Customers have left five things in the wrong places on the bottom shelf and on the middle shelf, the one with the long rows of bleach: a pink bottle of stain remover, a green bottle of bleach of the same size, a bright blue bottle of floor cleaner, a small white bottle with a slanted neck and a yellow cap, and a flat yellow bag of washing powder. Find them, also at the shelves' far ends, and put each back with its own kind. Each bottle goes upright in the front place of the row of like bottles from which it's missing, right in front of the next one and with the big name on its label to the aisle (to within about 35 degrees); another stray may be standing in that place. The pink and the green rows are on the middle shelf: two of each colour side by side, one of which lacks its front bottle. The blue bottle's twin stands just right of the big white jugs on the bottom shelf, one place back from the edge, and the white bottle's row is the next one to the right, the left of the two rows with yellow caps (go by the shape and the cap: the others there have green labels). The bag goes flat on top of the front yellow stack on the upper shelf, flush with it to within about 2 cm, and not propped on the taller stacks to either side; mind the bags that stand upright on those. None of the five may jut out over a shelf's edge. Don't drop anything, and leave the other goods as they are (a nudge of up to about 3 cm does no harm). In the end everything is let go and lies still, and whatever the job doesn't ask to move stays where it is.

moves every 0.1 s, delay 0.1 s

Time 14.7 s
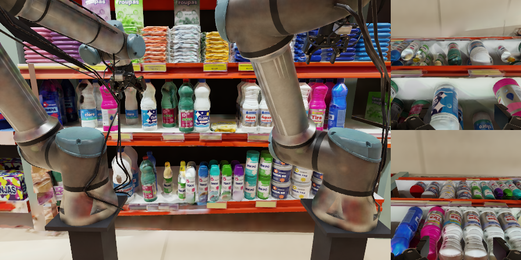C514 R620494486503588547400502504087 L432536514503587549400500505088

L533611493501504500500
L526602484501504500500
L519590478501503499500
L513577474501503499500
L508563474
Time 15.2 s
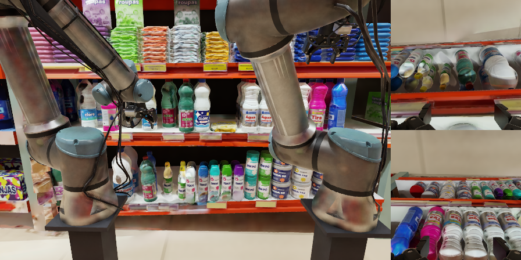C514 R620494486503588547400502504087 L441568512505586550400500509088

L505549476
L503534481
L501521487
L501512493
L500506496
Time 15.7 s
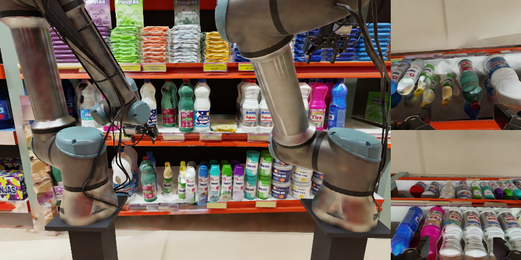C514 R620494486503588547400502504087 L442580506506586550400501510088

L500503498
hold
hold
L501501501500501500500
L501505505
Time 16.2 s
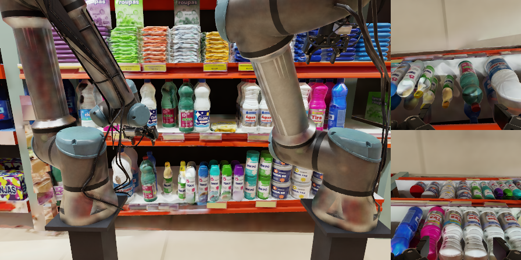C514 R620494486503588547400502504087 L442581505506586551401501510088

L501510510500503499500
L501518516500504499500
L500526523500506498500
L498535528501507498500
L495544531501508498500
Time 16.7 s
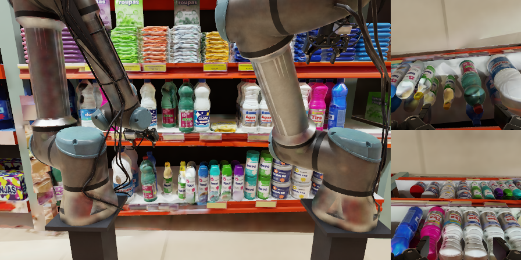C514 R620494486503588547400502504087 L442586509509586550401502514088

L491553532502509497500
L485561531503509497500
L480568527504510497500
L474573522505510498500
L470576514506511498500
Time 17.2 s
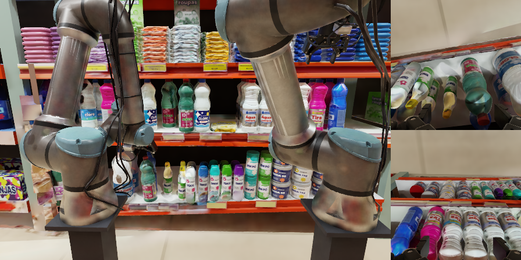C514 R620494486503588547400502504087 L439603518516584551403504523088

L466576506507511498500
L465574498507510499500
L465569491508509499500
L467562485507508499500
L471553482507507500500
